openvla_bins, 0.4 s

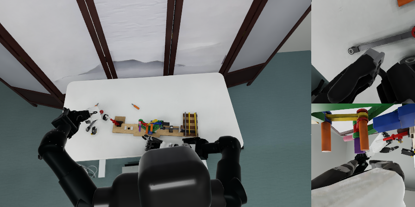R -70 191 1083, -73 -67 -13, -50 40 76, 21, tips -18 142 185, -14 179 189, -25 143 149, -46 148 144, -68 151 138. L -396 114 1154, -31 65 70, 70 -34 62, 30, tips 44 117 189, 44 186 194, 49 130 149, 69 135 140, 89 138 130. Camera 1143, 0 -47 -88

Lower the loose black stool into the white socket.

128 128 128 128 128 128 74 128 128 128 128 128 128 128 128 128 128 128 128 128 128 128 124 135 129 126 125 125 95 128 128 128 128 128 128 128 128 128 128 128 128 128 128 128
